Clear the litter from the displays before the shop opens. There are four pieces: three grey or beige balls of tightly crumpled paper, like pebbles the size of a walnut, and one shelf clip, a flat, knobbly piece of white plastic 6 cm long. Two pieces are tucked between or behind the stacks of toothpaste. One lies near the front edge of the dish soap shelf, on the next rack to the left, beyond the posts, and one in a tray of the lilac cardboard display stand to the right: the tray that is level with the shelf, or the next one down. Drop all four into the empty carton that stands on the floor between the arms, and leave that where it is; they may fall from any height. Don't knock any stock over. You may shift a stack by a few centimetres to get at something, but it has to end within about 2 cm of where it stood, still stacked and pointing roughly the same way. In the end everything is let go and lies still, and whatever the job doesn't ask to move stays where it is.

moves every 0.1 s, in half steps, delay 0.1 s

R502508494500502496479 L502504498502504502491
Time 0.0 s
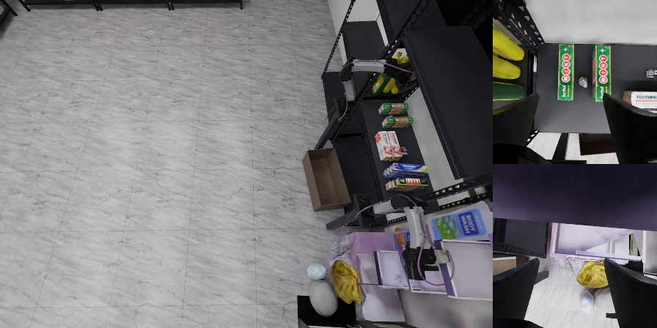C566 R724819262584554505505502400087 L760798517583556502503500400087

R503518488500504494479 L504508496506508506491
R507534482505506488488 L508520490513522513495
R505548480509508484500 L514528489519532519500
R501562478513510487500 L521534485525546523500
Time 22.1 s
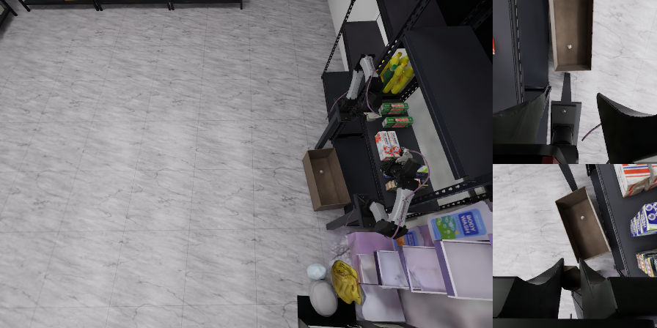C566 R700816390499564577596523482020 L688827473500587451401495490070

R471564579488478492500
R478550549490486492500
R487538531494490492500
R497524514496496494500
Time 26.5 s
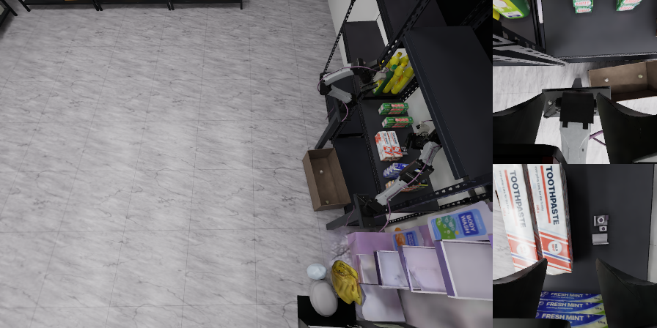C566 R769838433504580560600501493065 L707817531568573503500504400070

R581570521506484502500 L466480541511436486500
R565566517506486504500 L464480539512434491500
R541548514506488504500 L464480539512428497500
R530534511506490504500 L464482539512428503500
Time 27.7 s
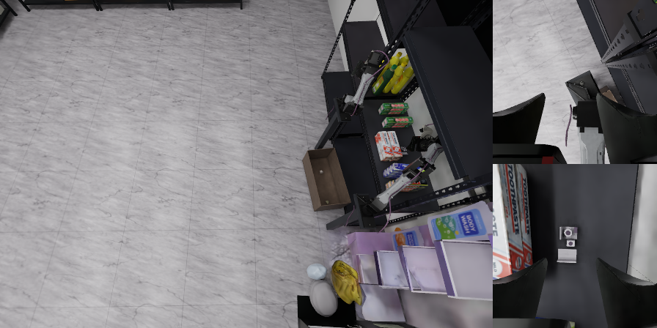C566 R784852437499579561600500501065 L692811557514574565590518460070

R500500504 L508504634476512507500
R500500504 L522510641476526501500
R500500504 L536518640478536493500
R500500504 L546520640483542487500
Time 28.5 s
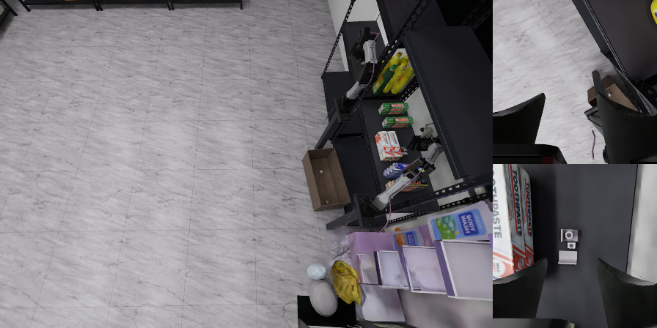C566 R784851438499578563600500502065 L700820604523589539579507439070

R502510498 L595550624497556476500
R502508496 L603554622499558474500
R502508496 L611558615503558474500
R502508496 L614562609505558474500
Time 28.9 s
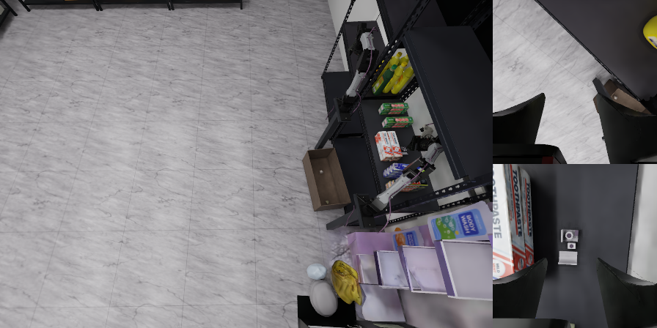C566 R784851438498578563600500502065 L712831626539588527561497421070

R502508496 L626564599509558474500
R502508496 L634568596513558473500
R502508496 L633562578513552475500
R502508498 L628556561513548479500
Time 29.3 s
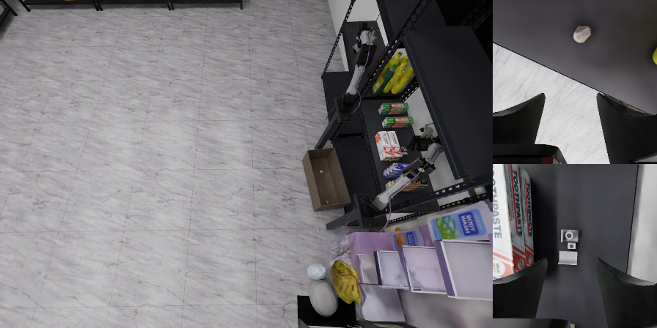C566 R784851438498578563600500502065 L732846646554583516535496406070

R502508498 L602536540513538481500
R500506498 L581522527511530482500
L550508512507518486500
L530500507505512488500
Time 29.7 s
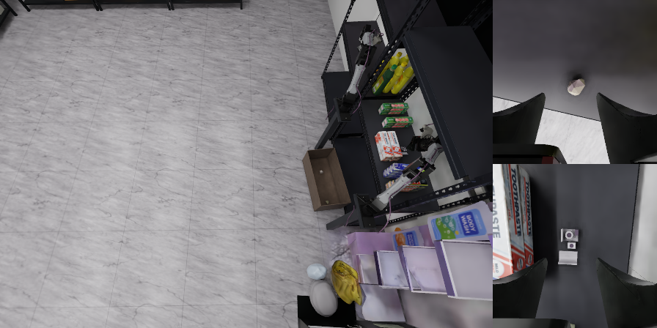C566 R784851438498578563600501502065 L743851651559579513521499402070

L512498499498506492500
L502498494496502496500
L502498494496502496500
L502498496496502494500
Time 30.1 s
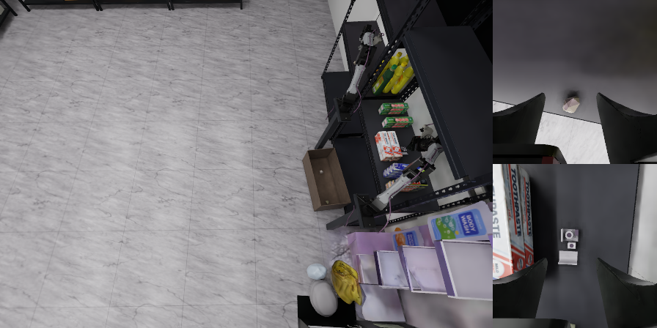C566 R784851438498578563600501502065 L744851651560579512520500402070

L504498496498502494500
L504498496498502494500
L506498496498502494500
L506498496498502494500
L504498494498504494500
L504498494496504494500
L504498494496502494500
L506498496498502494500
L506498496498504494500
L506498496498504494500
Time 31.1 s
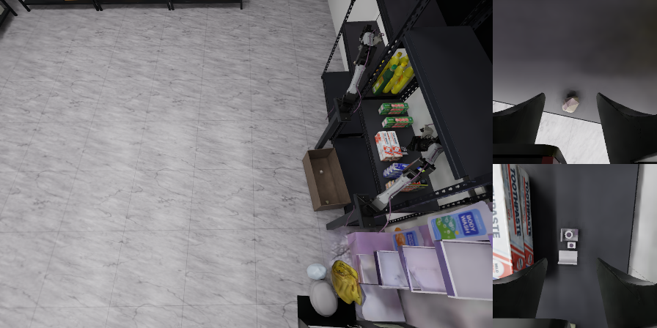C566 R784851438498578563600501502065 L744851651560579512520500402070

L506498496498502494500
R498510508 L494502496
R493516516498502500500 L478506493496500498500
R491538528498504500500 L458522490494488510500
R488558536498508500500 L436530493491476520500
R483580531494506504500 L442548498491472524500
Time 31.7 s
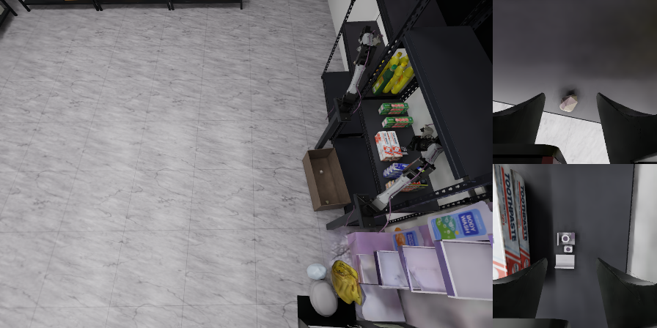C566 R786853440500577564600500500065 L742855650557581511522498402070

R477590527490504506500 L458556502493470522500
R481584521490502504500 L478560499495478514500
R487572517492502502500 L492562492494486508500
R487556513492502500500 L499554488492492504500
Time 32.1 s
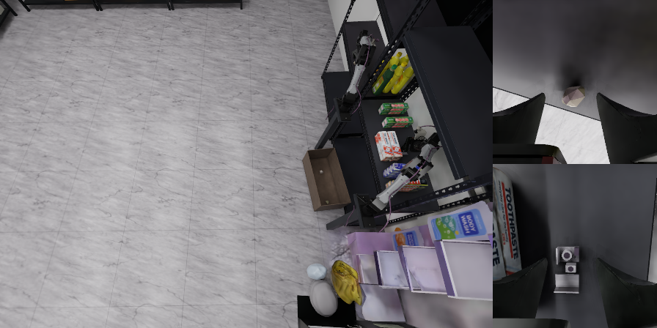C566 R784867444499578563600503498065 L735866651546587517534500406070

R486550511492502500500 L505548488490496502500
R482550505490500502500 L507540486490498502500
R482550499488500503500 L507538484490498500500
R486534497490500504500 L504520490494498498500
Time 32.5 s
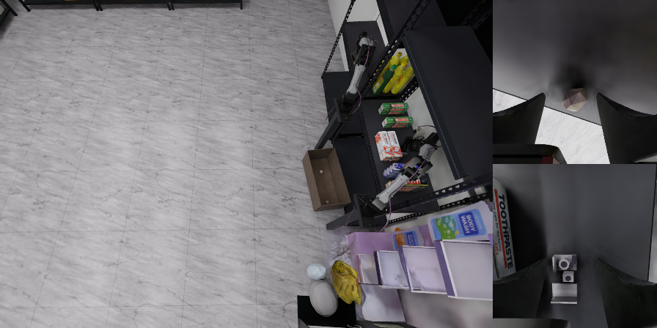C566 R785867446501577564600501497065 L735868651545588517535501406070

R490518500494500502500 L502506492496500496500
R490518500494500502500 L502506492
R490518500494500502500 L502508492
R490518500494500502500 L502508492
R490520500494500502500 L502508492
R490518500494500502500 L502508492
R490518500494500502500 L502508492
R490518500494500502500 L502508492
R490518500494500502500 L502508490
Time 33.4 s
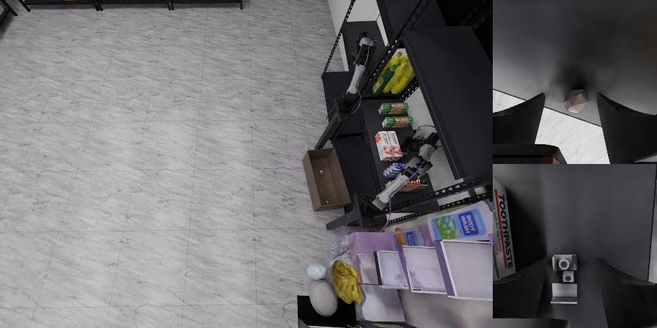C566 R785867446501577564600501497065 L735868651545588518536501407070

R490518500494500502500 L502506492
R492516500 L502506492
R492516500 L502506492
R492516500 L502506492
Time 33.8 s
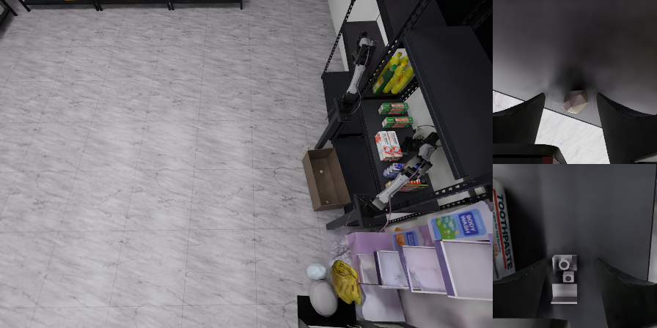C566 R785867446502577563600499497065 L736868651545587518535501406070

R492514500 L502506492
R492514500 L502506492
R492514500 L502506492
R492514500 L502506492
R492514500 L502506492
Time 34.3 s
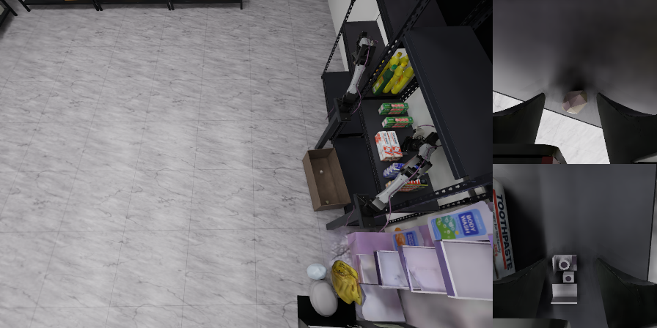C566 R785867446503577563600499497066 L736868651546587518535500406070

R494514500 L500506494
R494514500 L498506494
R494514500 L498506494
R494514500 L500508494
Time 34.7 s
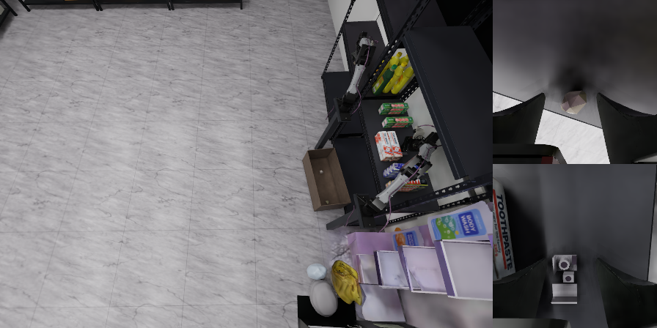C566 R785867446502578563600499497066 L736868651546587517535500406070

R494514500 L498506494
R494514500 L498506496
R494514500 L498508496
R494514500 L498506496
R490520500 L498508496
R488524499498498504500 L498506496
R486526497498498506495 L500506496496498502495
R486526497498498506495 L500508496496498502495
R484526497498498506490 L498506498498498502490
R484526497498496506490 L496506500498498502490
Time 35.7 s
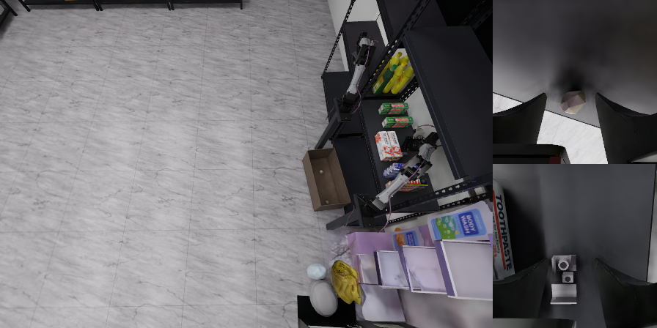C566 R785867446503578563600499497060 L736868651547587517535500406064

R484526497498496506490 L496508498498498502490
R482526495496498508490 L496506498498498502490
R482524495496498508490 L496506498498498502490
R484524497498498508490 L496506498498498502490
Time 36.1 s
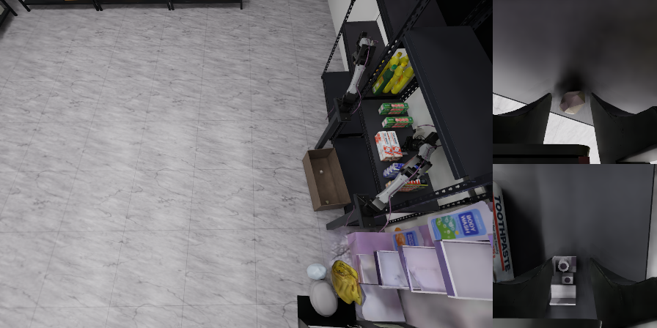C566 R785867446503577563600498497046 L736868651547587517534500406050

R484524497498498508490 L496506498498498502490
R484524497498498508490 L496508498498496504490
R482524497498498508490 L496506498498496504490
R484524495498498508490 L494506500498496504490
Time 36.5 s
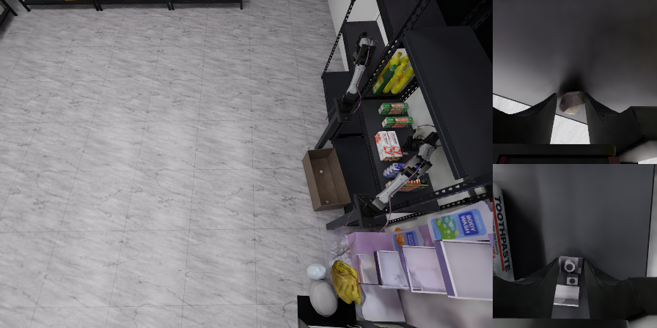C566 R785867446503577564600498497031 L736868651547587517534499406034

R482524495498498508490 L494506500498496504490
R482524495498498508490 L494506500498496504490
R482524495496498508495 L494506500498496504490
R482524495496498508495 L494506502498496504490
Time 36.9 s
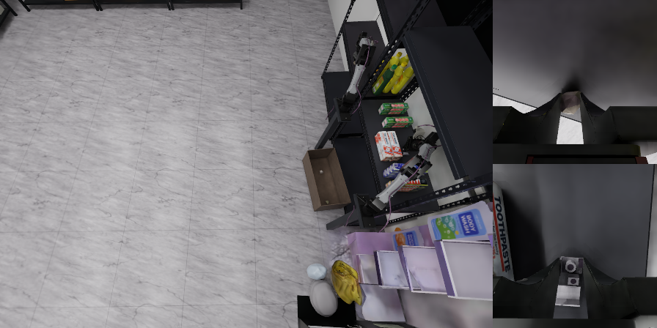C566 R785867446503577564600498497030 L736868650547587516534499406022

R482524495498498508495 L494506502498496502490
R484524495498498508505 L496506504500498502495
R482524495496498508500 L496506504500498502495
R486510491498498506500 L494496502500498502495
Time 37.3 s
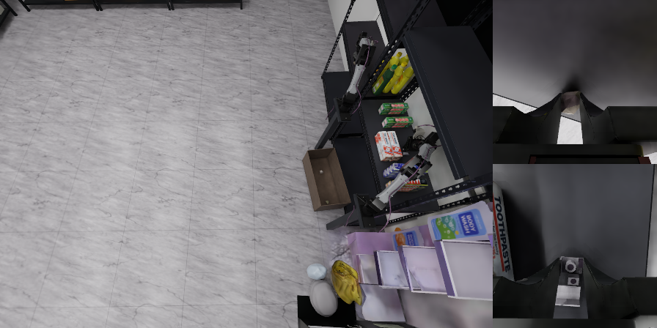C566 R785867446503577564600498497030 L736868650547587516534499406022

R488494490 L492488500498498502505
R491460480498498504500 L486452501502498502500
R493426474502498502500 L482418505
R505392472506498496500 L479384519514498499500
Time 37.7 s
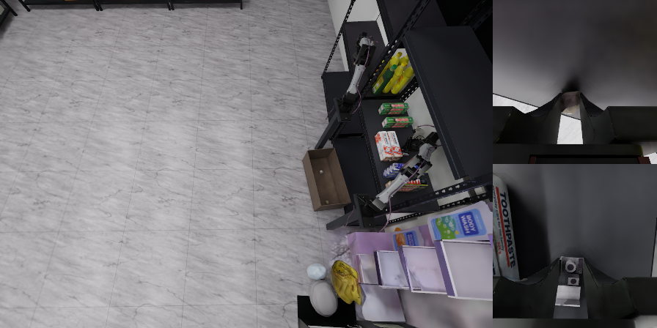C566 R783867444499580561600503498030 L735867645545589508535491407022

R515358473512498491500 L478354541526498495500
R527340485521496483500 L476356543530498495500
R540324496529496473500 L480362541532500493500
R546330504531498471500 L486390535530502495500
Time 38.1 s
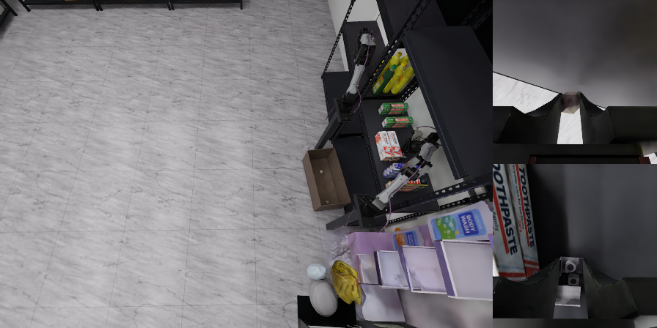C566 R778866439492583555599511498030 L732857646545589510536492407022

R542342506531498471500 L493414532526502495500
R532390509523500477500 L501458522518502499500
R526430509515502483500 L507490516510502498500
R524434507513502485500 L505490516510502498500
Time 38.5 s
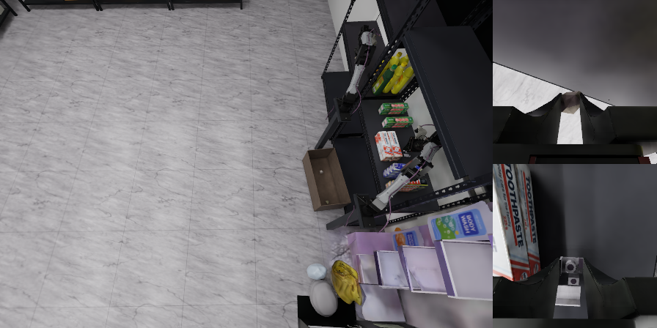C566 R780860439495582558600508498030 L732853647545588513536495407022

R524434503513502485500 L503488512508502500500
R528434501513502485500 L501486512508502500500
R528434501513502485500 L501484514510502500500
R528434501513502485500 L499484514510502500500
R528434501513502485500 L499484514510502500500
R528434501513502485500 L499484516510502500500
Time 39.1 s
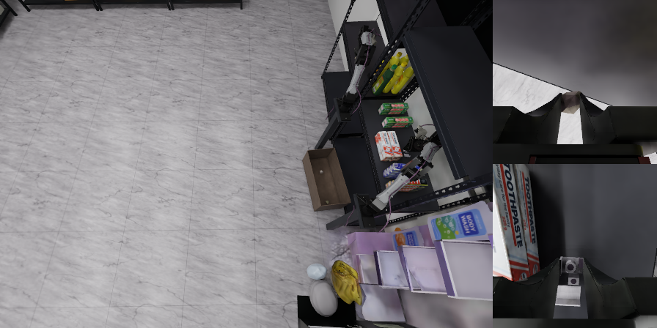C566 R780860439495582558600508498030 L732853647545588513536495407022

R524434505513500485500 L499482516510502498500
R518436505511500486500 L499482516510502498500
R516442503510500488500 L501482516510502500500
R516448503508500490500 L503482514510502500500
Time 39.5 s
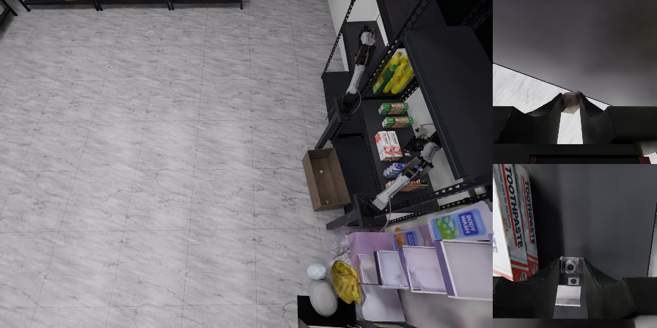C566 R781858440496581559600506498030 L732853647545588513536495407022

R514450503508500490500 L501482516510502498500
R516452503508500490500 L501482516510502498500
R514452503508500490500 L501482516510502500500
R514452503508500490500 L501482516510502500500
R514452503508500490500 L501482516510502498500
R514452503508500490500 L501482516510502498500
R514452503508500490500 L501482516510502500500
R514456503508500490500 L501482516510502500500
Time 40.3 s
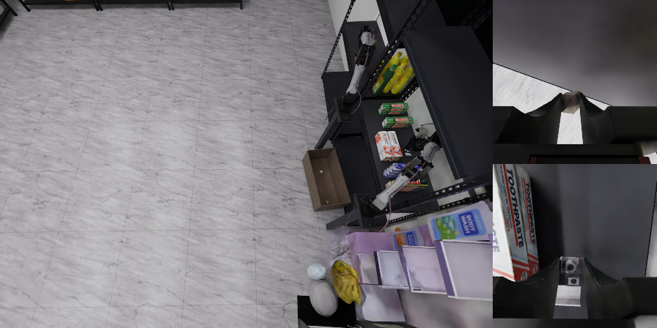C566 R781857440497580559600505498030 L732853647545588513536495407022

R512468501506500492500 L501482516510502498500
R508484500 L501482516510502498500
R504498500 L501482516510502500500
L501482516510502500500
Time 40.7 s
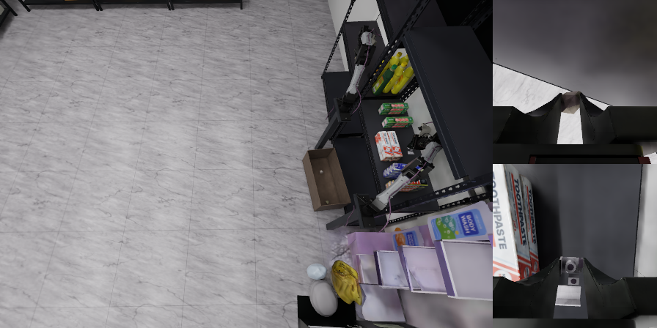C566 R782852440500579562600502498030 L732853647545588513536495407022

R504502500 L501482516510502498500
L501482516510502498500
L501482516510502500500
L501482516510502500500
L501482516510502498500
L501482516510502498500
L501482516510502500500
R502504500 L501482516510502500500
R500504500 L501482516510502498500
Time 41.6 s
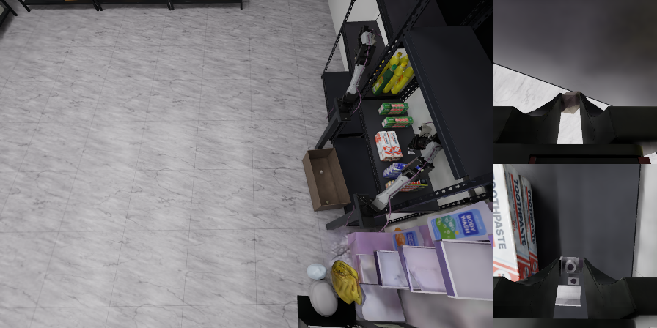C566 R783851440500578562600501498029 L732853647545588513536495407022

R500506500 L501482516510502498500
R500506500 L501482516510502500500
R494500496498502502500 L492476510510498500500
R488494490498504504500 L480468505510494500500
R475480477494510506500 L457446486510482502500
R459466464492516510500 L435410475516472503500
R436450447487524513500 L410372458524458505500
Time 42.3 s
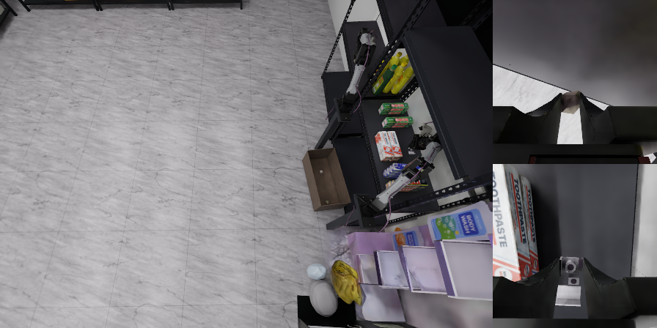C566 R782849439502579561600500496029 L730856642544589510539491409022

R416446440485530517500 L398356444528450507500
R401448436485536517500 L399364424528444509500
R388454441485538517500 L403380416528442511500
R376464449483540517500 L408394406530442511500
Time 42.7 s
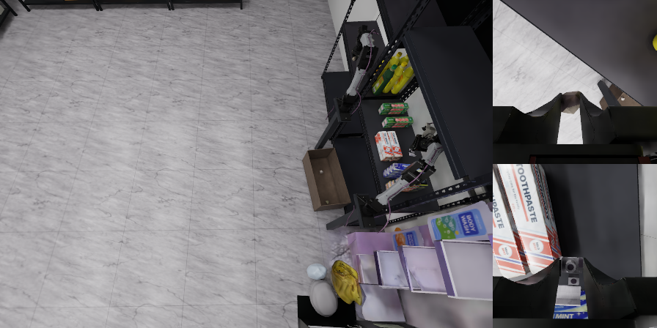C566 R772837429508582557598504482029 L716838629537589527559499419022

R374472453483540517500 L410402402531442513500
R372482455485542517500 L412408394534442511500
R374486455487544515500 L415412390538442512500
R374492453489544516500 L419420384540442510500
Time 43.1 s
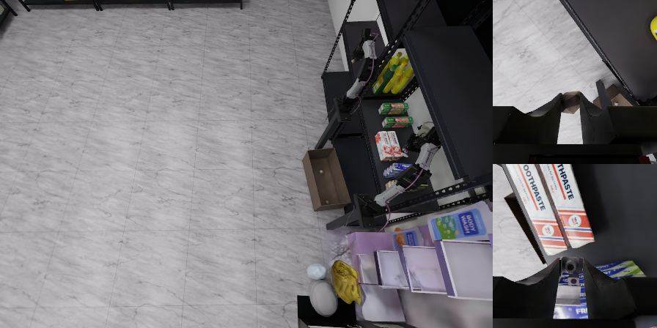C566 R753827423513584552594507466029 L705825609524586545577511438022

R376496453489544514500 L423428381540446508500
R374504455491542514500 L435438375542454504500
R374512457492540512500 L447444374542462504500
R374520461493538512500 L467454377542480500500
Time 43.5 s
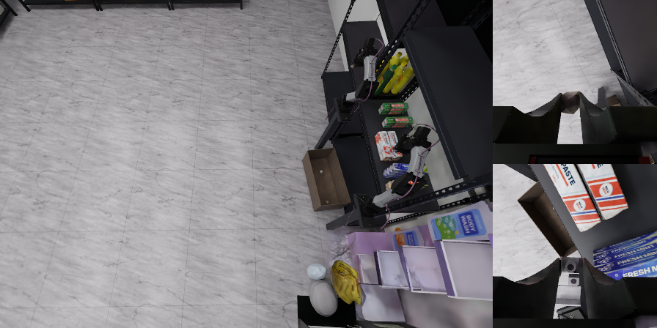C566 R732822417518585550587510452029 L695816586511575565589522460022

R373526465494536510500 L481462381542494496500
R377532465496532508500 L490474405536508494500
R381536465496530506500 L493480432528514493500
R401538466496526506500 L496484452522520495500
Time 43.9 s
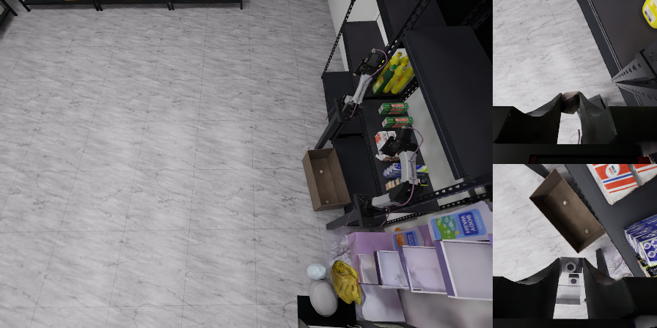C566 R707822413520585550581514443029 L695812564519560578587526459022

R421536469496524504500 L502488458518528495500
R449536472496520502500 L504490462514536495500
R467532473494516500500 L501490468514538493500
R485530477494514500500 L499488474512538491500
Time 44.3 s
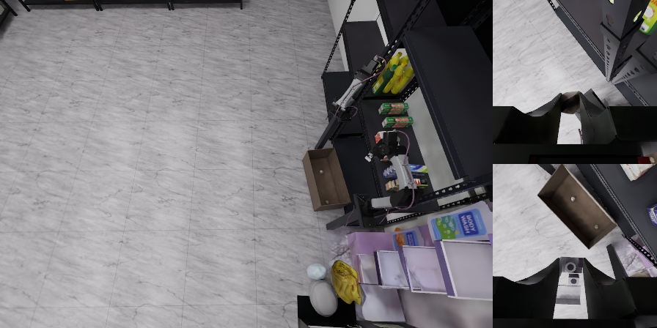C566 R696823411521584550577517439029 L699814556539559571574526438022

R495528482492510500500 L501488472510546488500
R498530490490508498540 L509490468504556490500
R500530498490506498540 L515488469500560490500
R498530498488504497540 L519486467496562490500
